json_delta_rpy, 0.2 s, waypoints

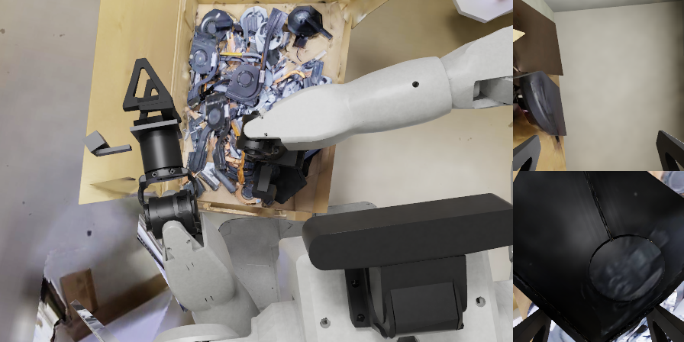R 306 50 121, -8 -24 -97, 32 91 -25, 73. L 410 251 456, 100 5 -3, 4 -8 100, 89. Camera 178 121 1222, 9 -1 -100, -15 -99 0

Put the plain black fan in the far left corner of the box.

{"right": {"position": {"x": 6.4, "y": 9.1, "z": 0.0}, "rotation": {"roll": 0.0, "pitch": -0.3, "yaw": -0.1}, "grip": 0.36}, "left": {"position": {"x": -0.6, "y": 0.0, "z": 0.6}, "rotation": {"roll": 0.3, "pitch": 0.1, "yaw": 0.0}}}
